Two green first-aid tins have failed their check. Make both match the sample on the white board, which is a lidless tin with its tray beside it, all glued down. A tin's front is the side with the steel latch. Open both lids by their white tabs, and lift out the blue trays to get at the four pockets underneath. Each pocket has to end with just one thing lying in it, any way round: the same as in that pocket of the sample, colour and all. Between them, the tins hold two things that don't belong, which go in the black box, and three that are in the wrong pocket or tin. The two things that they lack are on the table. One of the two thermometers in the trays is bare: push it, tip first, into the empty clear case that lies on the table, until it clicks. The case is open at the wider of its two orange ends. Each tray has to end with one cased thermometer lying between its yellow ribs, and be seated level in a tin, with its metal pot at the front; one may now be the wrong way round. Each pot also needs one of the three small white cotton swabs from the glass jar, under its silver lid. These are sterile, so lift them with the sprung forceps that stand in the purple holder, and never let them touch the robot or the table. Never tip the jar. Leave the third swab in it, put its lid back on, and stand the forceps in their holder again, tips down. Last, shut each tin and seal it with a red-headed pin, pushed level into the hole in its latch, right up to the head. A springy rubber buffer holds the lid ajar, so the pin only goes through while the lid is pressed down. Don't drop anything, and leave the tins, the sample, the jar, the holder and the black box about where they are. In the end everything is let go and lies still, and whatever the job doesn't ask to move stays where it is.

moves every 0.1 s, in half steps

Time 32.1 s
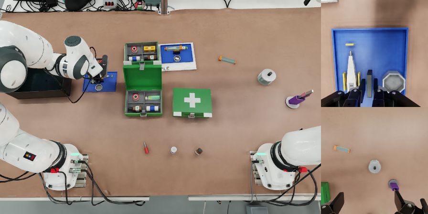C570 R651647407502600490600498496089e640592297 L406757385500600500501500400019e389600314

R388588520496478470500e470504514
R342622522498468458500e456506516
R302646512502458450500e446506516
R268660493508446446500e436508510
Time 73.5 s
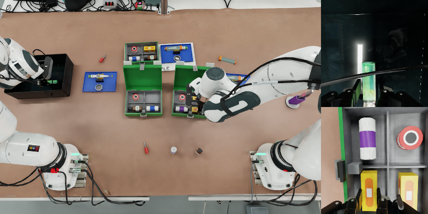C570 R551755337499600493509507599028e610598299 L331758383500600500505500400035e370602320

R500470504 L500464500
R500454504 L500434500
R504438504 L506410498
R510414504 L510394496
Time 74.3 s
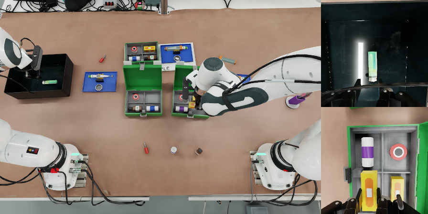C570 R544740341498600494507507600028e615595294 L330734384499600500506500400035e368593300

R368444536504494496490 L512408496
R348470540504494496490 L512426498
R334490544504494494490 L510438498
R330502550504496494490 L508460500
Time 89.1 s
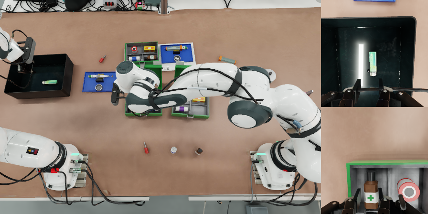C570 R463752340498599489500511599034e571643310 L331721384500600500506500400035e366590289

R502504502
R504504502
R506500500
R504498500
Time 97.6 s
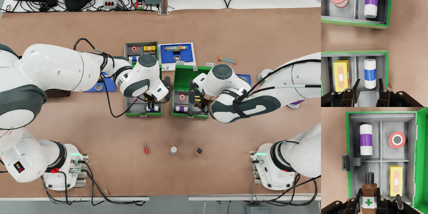C570 R553742339497600501508499600027e620592291 L487742341500599489501489401035e409600300

R492500496
R496500496
R498500496
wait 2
R500502496
R500504496
R500504496
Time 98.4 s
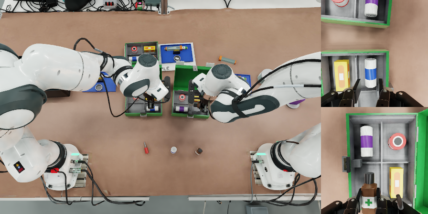C570 R552743339497600501508500600027e620593291 L486742341500599490501490401035e409600300

R500506496
R498506496
R498506496
R498510496
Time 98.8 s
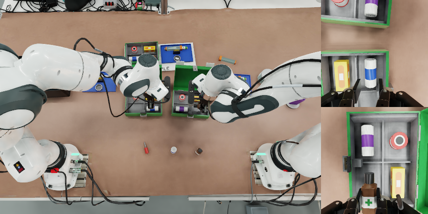C570 R552743339498600500508500600027e619593292 L486742341500599490501490401035e409600300

R496514496
R496516496
R498520498
R498520498
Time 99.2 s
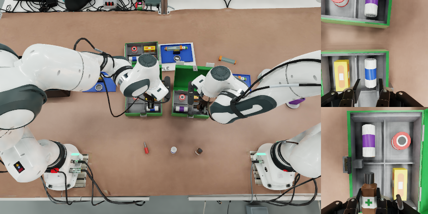C570 R552745338497600500508501600027e618594293 L486742341500599490501490401035e409600300

R500522500
R500522500
R500516500
R500516500
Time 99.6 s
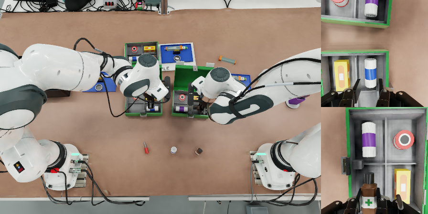C570 R552748337497600499508501600027e616595295 L486742341500599490501490401035e409600300

R500516502
R498516502
R500518504
R500516504
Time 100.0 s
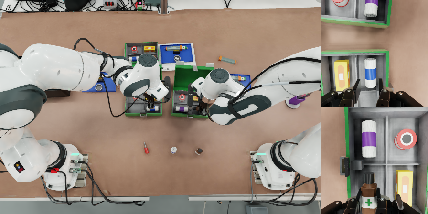C570 R552751337497600499508502600027e615595297 L486742341500599490501490401035e409600300

R498510504
R498506502
hold
hold
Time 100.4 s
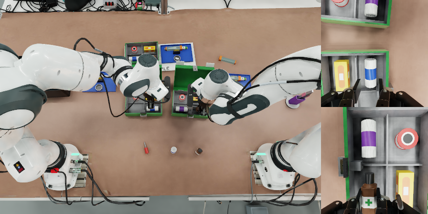C570 R552752337497600499508502600027e614596298 L486742341500599490501490401035e409600300

hold
hold
hold
R502506500
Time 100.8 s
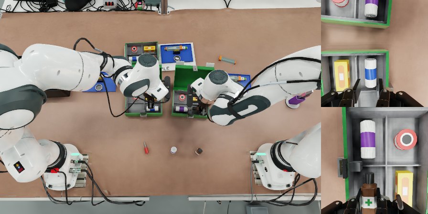C570 R552752338497600500508500600027e614596298 L487742341500599490501490401035e409600300

R502512500
R502518500
R502522498
R502516498
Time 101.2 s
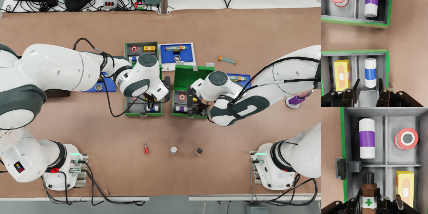C570 R552753338497600501508500600027e613597299 L486742341500599490501490401035e409600300

R502516500
R500514500
R500514502
R498514500
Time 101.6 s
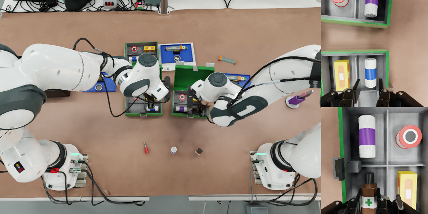C570 R552756338497600500508500600027e612598301 L486742341500599490501490401035e409600300

R498514500
R498516500
R498516500
R498516500
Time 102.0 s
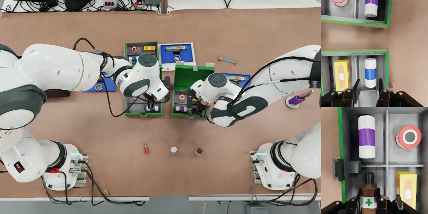C570 R552756338497600501508499600026e612598301 L486742341500599490501490401035e409600300

R500516500
R500516500
R500516500
R500516500
R500516500
R500500500
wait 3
R500500500500500500514
R500500500500500500507
R500500500500500500507
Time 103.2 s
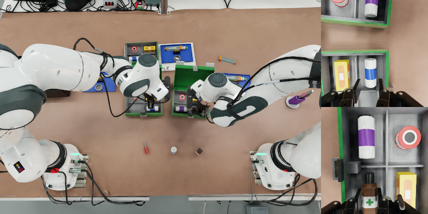C570 R552756338497600501508499600033e612598301 L486742341500599490501490401035e409600300

hold
hold
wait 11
L500506498
L502512498
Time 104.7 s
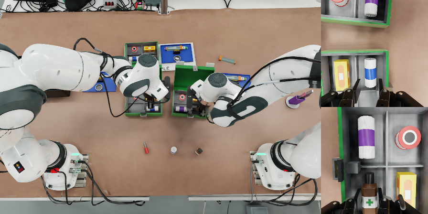C570 R552756338497600501508499600033e612598301 L486742341499599489501489401035e409600300

L502518498
L506522500
L508522502
L510526504
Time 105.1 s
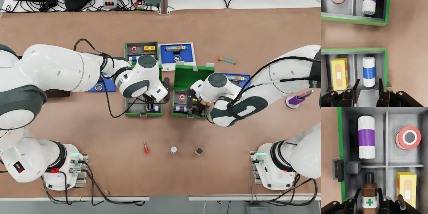C570 R552756338497600501508499600033e612598301 L485743340499599489500489401035e409600300

L510532504
L512536504
L512538504
L512534504
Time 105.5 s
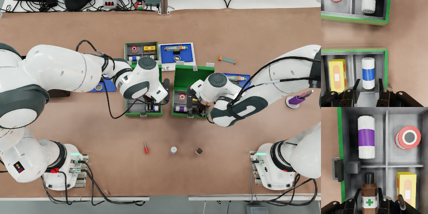C570 R552756338497600501508499600033e612598301 L485745340499599489501489401035e410601301

L512532506
L512532506
L512532508
L512534508
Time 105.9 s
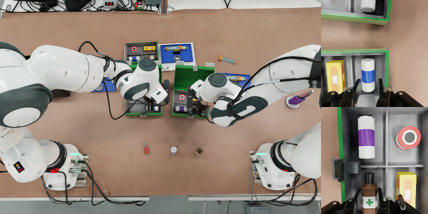C570 R552756338497600501508499600033e612598301 L485748340499599489501489401035e411602302

L512532508
L512534508
L512534508
L512534508
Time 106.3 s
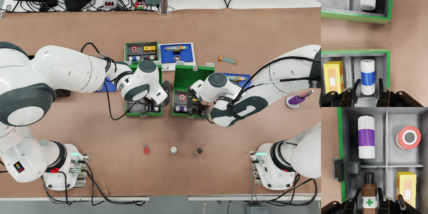C570 R552756338497600501508499600033e612598301 L485750340499599489501489401035e412603303

L512536508
L512532508
L512528508
L512522510
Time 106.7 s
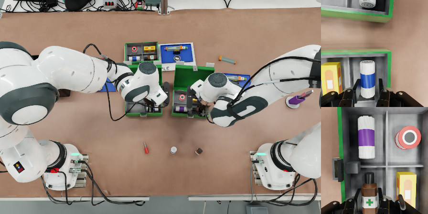C570 R552756338497600501508499600033e612598301 L485753340499599489501489401035e413604304

L514518510
L514514510
L514514510
L514514510
L514514510
L514514510
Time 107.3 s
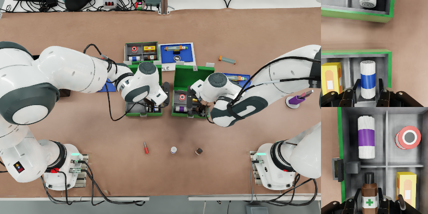C570 R552756338497600501508499600033e612598301 L485753340499599489501489401035e414604304

L512514508
L512512506
L508508504
L506504504
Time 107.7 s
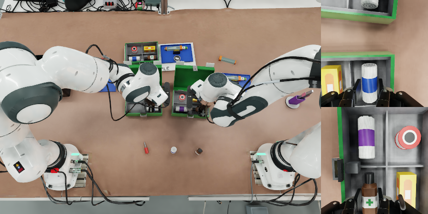C570 R552756338497600501508499600033e612598301 L486755340500599490501490401035e415605305

L506500502
L504500502
L504500502
L504500502
L504500502
L504500502
L504500502
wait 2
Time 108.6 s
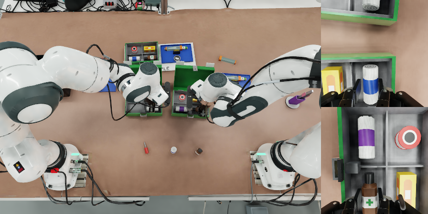C570 R552756338497600501508499600033e612598301 L487755341500599490501490401035e415605305

hold
hold
hold
hold
L498500498500500500465
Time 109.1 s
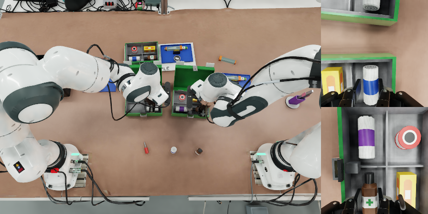C570 R552756338497600501508499600033e612598301 L487755341500599490501490401035e415606305

L498500498500500500465
L498500498500500500466
L498500498500500500474
L498498498500500500474
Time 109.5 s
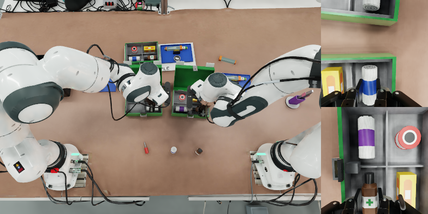C570 R552756338497600501508499600033e612598301 L487755341500599490501490401026e415606305

L498498498500500500474
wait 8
R502490500 L498482500
R502482500 L498466502
R502464502 L498450504
R504448504 L496438504
R506426506 L496422504
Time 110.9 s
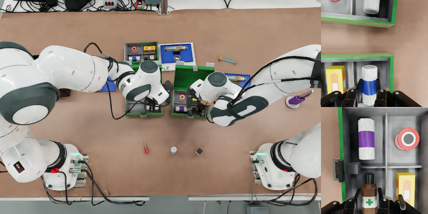C570 R551754338497600501508499600033e613597300 L487750341500600490500490400026e413603303

R508410504 L496414506
R520394510 L466410506502500500490
R532386514500498500500 L438412506506500500490
R576406536500492500500 L390432502512500500490
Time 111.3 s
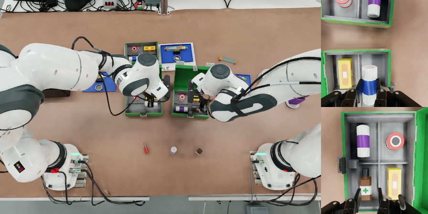C570 R552744341498600501508499600033e618594293 L486740343500600491501491400026e408599299

R616430554498488500500 L348450498516500500490
R650454568498486500500 L354484492516500500490
R666470574498486498500 L378510492514500498490
R664474570496486500500 L426524490508502496490
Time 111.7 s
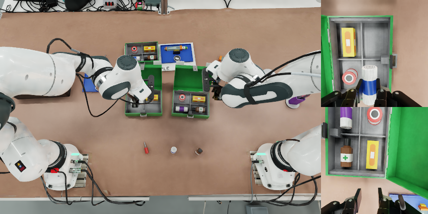C570 R570737353499600501501499600033e627591288 L468736343498600498501498400026e396593292

R656474566496484500500 L462528494
R634472556498484500500 L486522500
R614472546498486500500 L496516506
R582474528500488500500 L500512510
